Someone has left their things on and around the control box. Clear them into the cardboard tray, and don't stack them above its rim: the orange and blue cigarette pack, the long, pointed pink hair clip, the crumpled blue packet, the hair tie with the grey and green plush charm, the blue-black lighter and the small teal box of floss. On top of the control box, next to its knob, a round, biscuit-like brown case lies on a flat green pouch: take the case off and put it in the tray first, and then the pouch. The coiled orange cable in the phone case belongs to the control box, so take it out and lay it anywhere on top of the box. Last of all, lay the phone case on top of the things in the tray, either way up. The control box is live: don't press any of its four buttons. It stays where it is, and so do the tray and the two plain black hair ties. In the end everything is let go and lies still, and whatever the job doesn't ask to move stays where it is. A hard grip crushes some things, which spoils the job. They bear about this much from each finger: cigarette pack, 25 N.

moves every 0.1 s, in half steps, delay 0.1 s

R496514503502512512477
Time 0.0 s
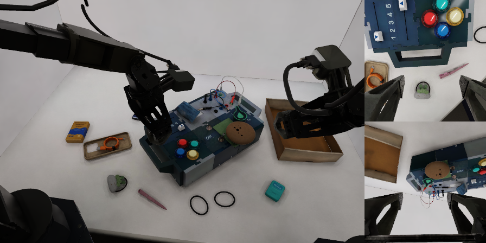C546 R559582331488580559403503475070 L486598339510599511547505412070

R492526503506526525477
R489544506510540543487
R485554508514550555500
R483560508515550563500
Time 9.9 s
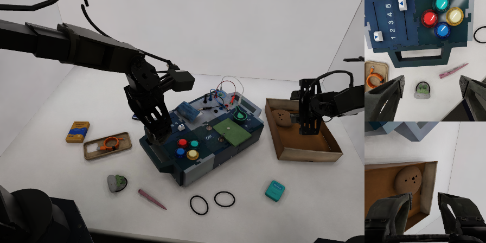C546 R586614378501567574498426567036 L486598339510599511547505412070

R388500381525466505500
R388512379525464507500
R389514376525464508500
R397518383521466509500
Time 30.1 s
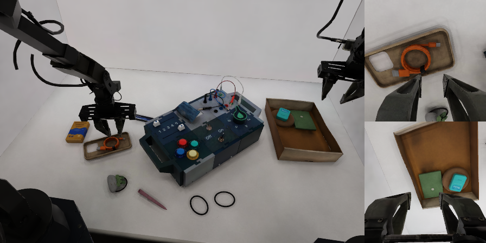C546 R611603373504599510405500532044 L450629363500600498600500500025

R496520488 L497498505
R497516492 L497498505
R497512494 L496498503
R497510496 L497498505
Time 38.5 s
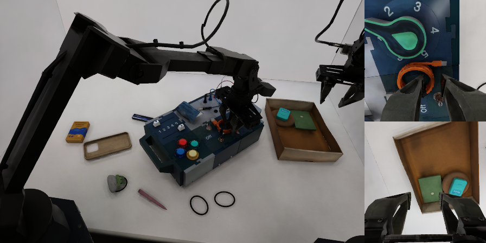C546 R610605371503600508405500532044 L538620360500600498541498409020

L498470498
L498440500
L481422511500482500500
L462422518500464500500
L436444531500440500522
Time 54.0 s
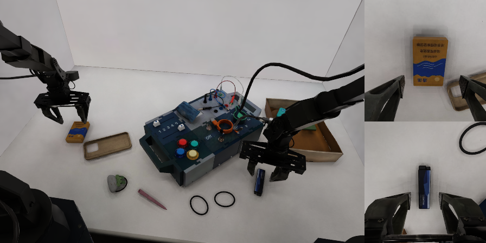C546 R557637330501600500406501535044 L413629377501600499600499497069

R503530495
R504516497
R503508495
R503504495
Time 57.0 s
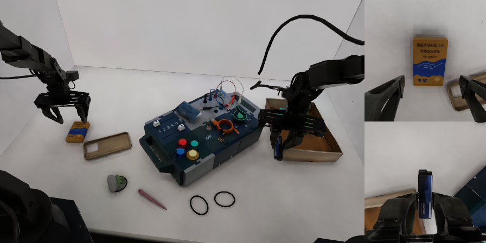C546 R570620346501600498403502526021 L413629377501600499600499497069

R597494626504484501490
R600500621504486499490
R604502623504486499490
R608504618504484499490
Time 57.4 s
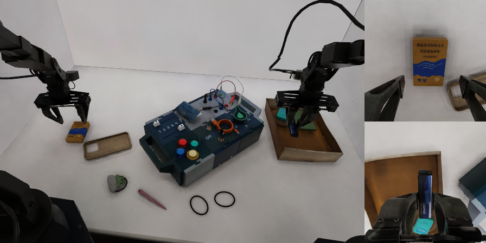C546 R587621366501600497401501516021 L413629377501600499600499497069

R611502615506484501490
R608506604506486499490
R602508595506488499490
R566528567506490499490
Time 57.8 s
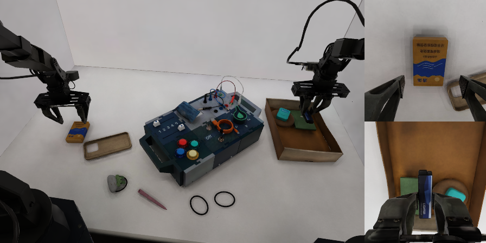C546 R606626383500600497400501506021 L413629377501600499600499497069

R536546543506494499490
R512542529508496499490
R502530526508496499490
R501514524508498499490
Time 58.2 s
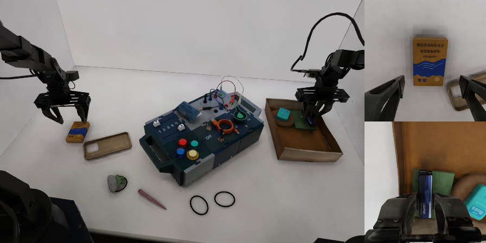C546 R613636387500600496400500504021 L413629377501600499600499497069

R501504520508498499490
R501496520508498499514
R500496516506498499509
R498494516506498499506
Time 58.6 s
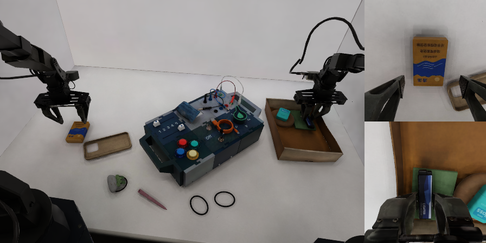C546 R614639388501600498400501504029 L413629377501600499600499497069

R494496513
R496494515
R494494515
R494494513
R494494513
R494494513
R494494513
R496494515
R494494513
R494494513
R496494515
R494494513
R494494513
R496494515
R496494515
R496494515
R496494515
R494494513 L498526500498500500500
R496494515 L496550503
R496494515 L496556503
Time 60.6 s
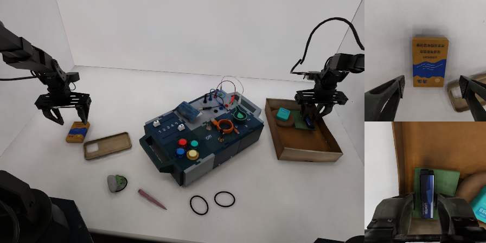C546 R614639388501600498400501504029 L413631377501600498600499497069

R494494513 L499550504
R494494513 L499536504
R494494513 L498528502
R494494513 L498514502500500500495
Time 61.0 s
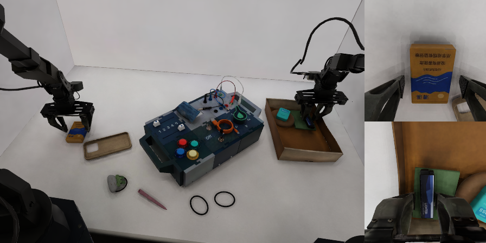C546 R614639388501600498400501504029 L413640377501600498600499497069

R494494513 L499506504500500500495
R494494513 L499502504500500500490
R494494513 L498502502500500500490
R494494513 L498502500500500500490
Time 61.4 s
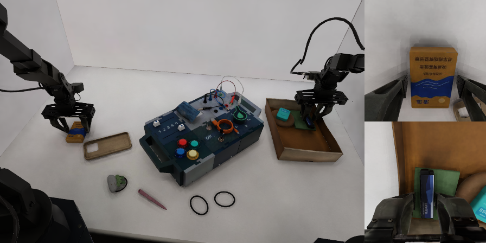C546 R614639388501600498400501504029 L413641377501600498600499497060

R494494513 L498500500500498500490
R494494513 L498500500500500500490
R494494513 L498500500500500500490
R494494513 L498500500500500500490
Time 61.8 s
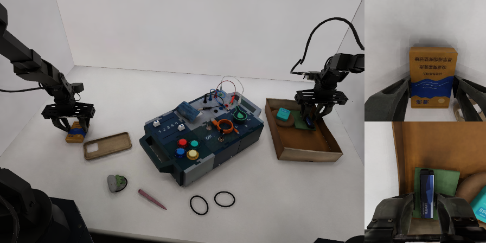C546 R614639388501600498400501504029 L413641377501600498600499497049

R494494513 L500500500500500500495
R494494513 L500500500500500500495
R494494513 L500500498500500500495
R494494513 L500500500500500500505
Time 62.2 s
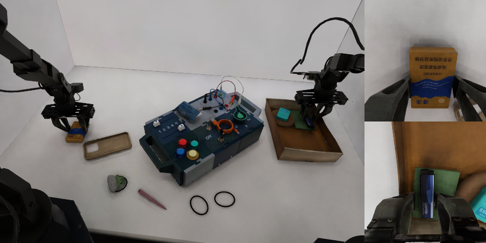C546 R614639388501600498400501504029 L413641377501600498600499497049

R494494513
R494494513
R494494513
R494494513
R496494515
R494494513
R494494513
R494494513
R494494513
R494494513
R494494513
R494494513
R494494513
R494494513
R494462513 L500468500
R494428513 L500438500
R493382505506504499500 L509412493
R494342499512508498500 L518400483
R487342465518524497500 L553424446502504500500
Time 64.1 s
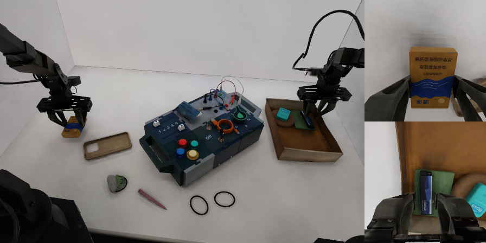C546 R613631386500600496400500505029 L413631376501600497600499497049

R482360432522538497500 L583448413502508500500
R484388428521538495500 L607464398502510500500
R491406435520534495500 L613470397502510500500
R495438464514520498500 L615472399502510500500
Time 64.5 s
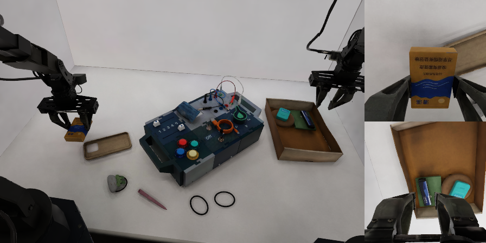C546 R610611375502600504403500526029 L427622362501600498600499493049

R499460490510508499500 L617474400500510500500
R501476504506502499500 L622474406500510500500
R501478508506502499500 L623476410500512500500
R501478508506502499500 L628478417500512500500
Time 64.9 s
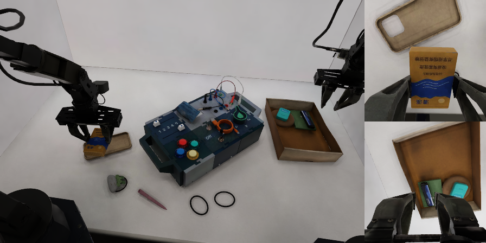C546 R609608370502600506405500531029 L451616344501600499599499488049

R503478510506502499500 L628478421498512500500
R503482508 L633484428498512502500
R503486508 L637486438498512502500
R501490506 L642490449500512500500
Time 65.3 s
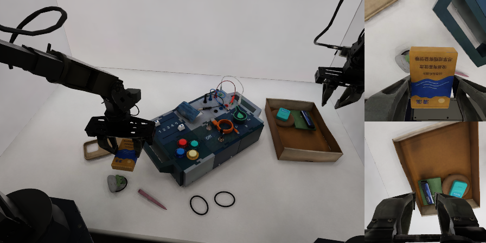C546 R610606371502600507405500532029 L471613332500600498599500483049

R501492506 L645494457500512500500
R501494506 L649498467500512500500
R501498504 L652502472500512502500
L655506480500510502500
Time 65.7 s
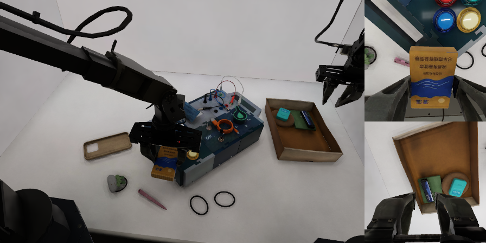C546 R610605371503600508405500532029 L496611326500600498597500476049

L654510486500510500500
L651522495500510500500
L650532501500510500500
L647546507502508500500
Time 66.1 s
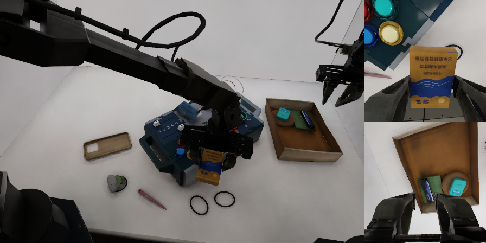C546 R610605371503600508405500532029 L523614324499600498595500470049

L643556510502508498500
L633560515502508498500
L628560518502506500500
L597560514502506498500
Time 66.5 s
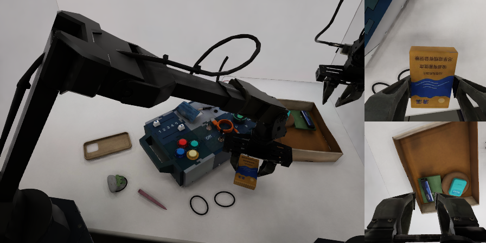C546 R610605371503600508405500532029 L547625327499600498594501466049

L568562507
L539552503
L524540497
L516524496
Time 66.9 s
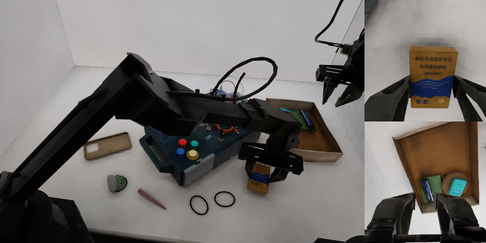C546 R610605372503600508405500532029 L556638329498600498594501465049

L513516494
L511504494502502498514
L511494494502502498510
L511492494502502498505
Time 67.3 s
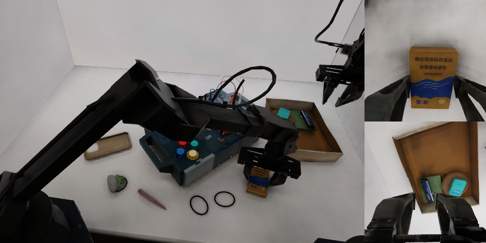C546 R610605372503600508405500532029 L556642329498600498594501465056

L511490494
L511490494
L512488496
L510490497
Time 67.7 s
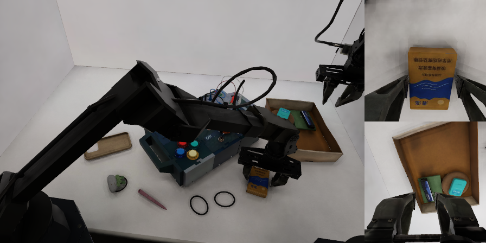C546 R610605372503600508405500532029 L557642329498600498593501465059

L505494495
L504494497
L502494502
L500494502
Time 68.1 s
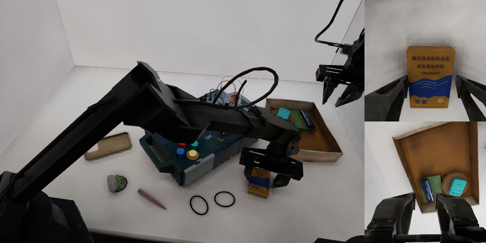C546 R610605372503600508405500532029 L557641328498600499593501464059

L502494500
L502494500
L502494502
L502496502
L502494502
L502494502
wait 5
L500472500
L500440500
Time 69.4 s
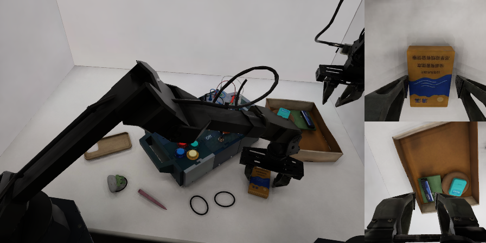C546 R610605372503600508405500532029 L558640328499600499593501464059

L482412503500498500500
L466400505500496500500
R479506483500500500540 L423410513502490502500
R456512464498498500540 L388426520502484502500
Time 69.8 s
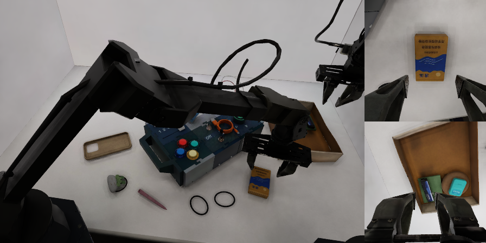C546 R610605371503600508405500532036 L555624328500600499593500464059

R421518439496498501527 L361442532502478502500
R392522420496498501508 L353454535503476504500
R380528410496496501500 L347474532503476504500
R380530406494496501500 L344486528503478504500
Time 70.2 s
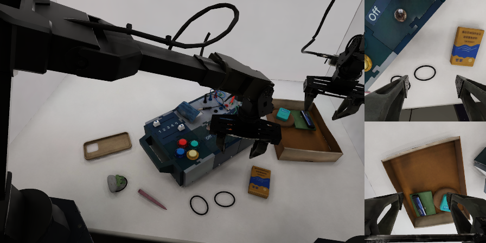C546 R597609361502600506406500534069 L533611333501600502597500476059

R383532404494496501500 L342500529503478506500
R383534402494496501500 L340506527503478506500
R384538397492496501500 L340508525501478506500
R386538397492496499500 L340510525501478506500
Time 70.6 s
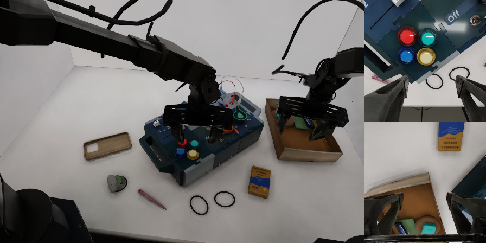C546 R574615344501600504406500534069 L504606339501600506600499490059

R398542405492496499500 L342510523501478506500
R411546416494494499500 L339512521501478506500
R445562441494496501500 L341512521499478506500
R474574461496496499500 L341512521499478506500
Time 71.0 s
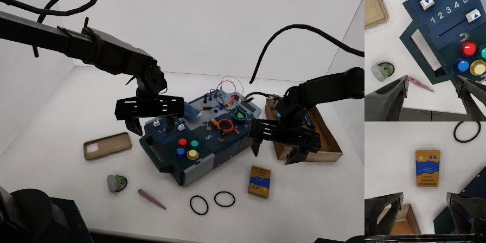C546 R559621333501600502406500533069 L481604344501600509600499502059

R496558474494500499500 L341512517499478504500
R501532478494498499500 L343512516497478505500
R501516478494498499500 L343512516497476505500
R501512478493498497500 L347512516497476505500
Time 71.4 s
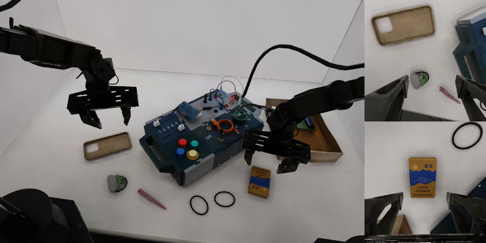C546 R557627332500600502406499533069 L454602350499599513599499514059

R501514478493498497500 L346514514496476503500
R501512480493498497500 L348514512494476501500
R502510484 L348514514494476501500
R503506490 L351510517496476499500
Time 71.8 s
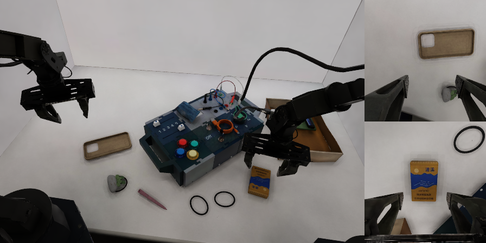C546 R557629330501600500405501533069 L424600355495599515596500529059

R501502496 L357510518496476499500
L361512520498476498500
L385514516495482497500
L405516514495484497500
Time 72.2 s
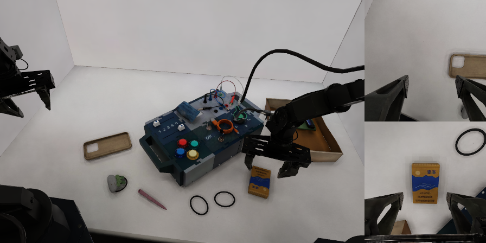C546 R557629329501600499405502533069 L403598359493598517592500539059

L446520506495490497500
L478522501495496497500
L495524497493500495500
L497524496493500495500
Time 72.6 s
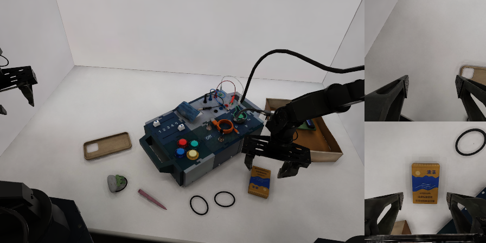C546 R557629329502600499405502533069 L394597360492598517590499544059

L497524496493498495500
L497526496493498497500
L497518496
L497512496
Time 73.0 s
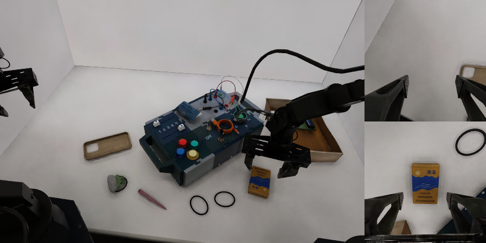C546 R557629329502600499405502533069 L394600360494599515590499544059

L500506498
hold
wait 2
R500526498
R502550498
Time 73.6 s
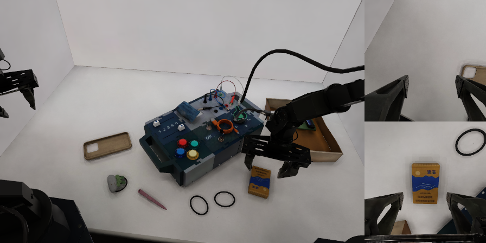C546 R557629329502600499405502533069 L394600360494599515590499544059

R500556500
R500552502
R500538502
R500528500
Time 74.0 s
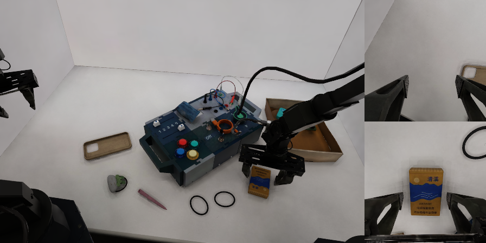C546 R557638329502600499405502532069 L394600360494599515590499544059

R501514504502498502495
R500506502502500502495
R502502500500500500490
R502500502500500500490
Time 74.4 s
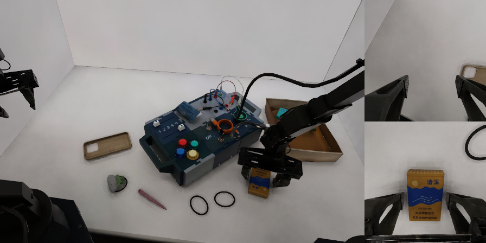C546 R557641329501600499405502532064 L394600360494599515590499544059

R502500502500500500490
R500500502502500500490
R500500502500500500490
R502498502500500500490
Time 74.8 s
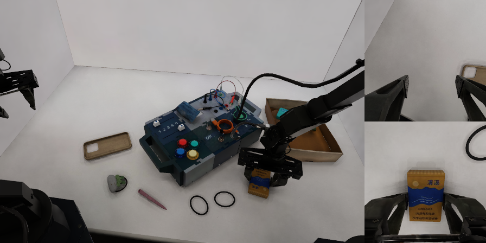C546 R557641329502600499405502532050 L394600360494599515590499544059

R502498502500500500490
R500500502500500500495
R500500502500500500495
R500500502500500500495
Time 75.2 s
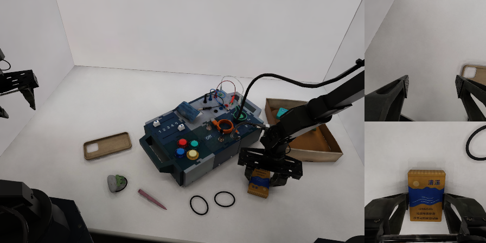C546 R557641329502600499405502532049 L394600360494599515590499544059

R500500502500500500505
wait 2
R500468502
R500440502
R522408515502496502500
R542392528504494501500
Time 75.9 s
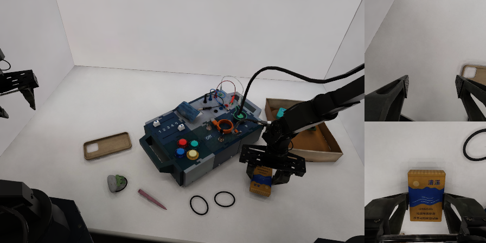C546 R557635328502600498405502531049 L394600360494599515590499544059

R575398544504492501500
R594408553502490500500
R611444569502488500500
R620472580504486501500
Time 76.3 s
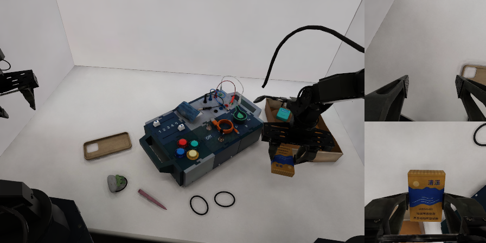C546 R570620334501600498403502523049 L394600360494599515590499544059

R624494587504484501500
R622502594502484500500
R619508600502484500500
R616508603502484500500
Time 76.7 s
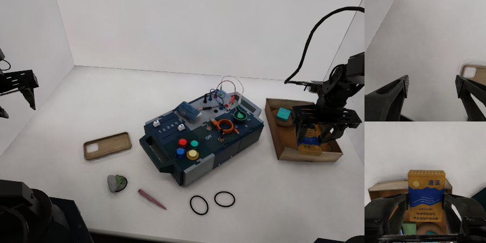C546 R594619351501600498400501510049 L394600360494599515590499544059

R593524586502488500500
R571540571504492499500
R539560547504496499500
R518574530
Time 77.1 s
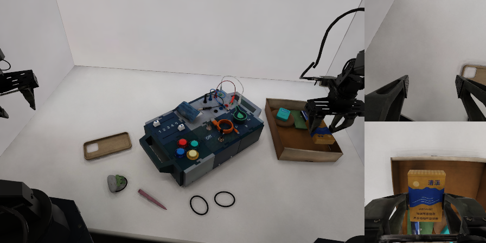C546 R607626361501600497400501504049 L394600360494599515590499544059

R506564517
R504546516506500499500
R504528514
R503518510
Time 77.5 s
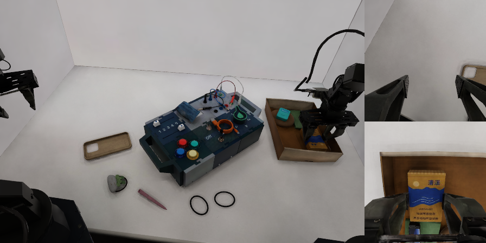C546 R607638363500600498400500503049 L394600360494599515590499544059

R505508507504500497514
R505498507504500497509
R503494508
R503494508
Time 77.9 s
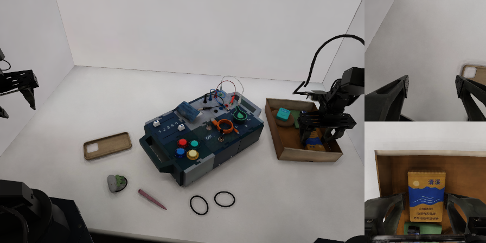C546 R608640363501600498400501503059 L394600360494599515590499544059

R503494508
R503494506
R501494506
R503494506
R501494506
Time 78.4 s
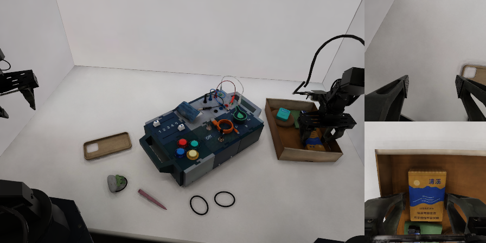C546 R608640364501600499400501503058 L394600360494599515590499544059

R501494504
R501494504
R501494504
R502496502
R500496502
R500496502
R500496502
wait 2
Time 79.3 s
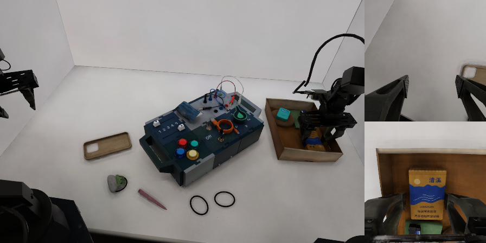C546 R608639364501600499400501503058 L394600360494599515590499544059

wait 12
R500468500
R500436500
R493402495
R487384496500496502500
R443408480500486500495
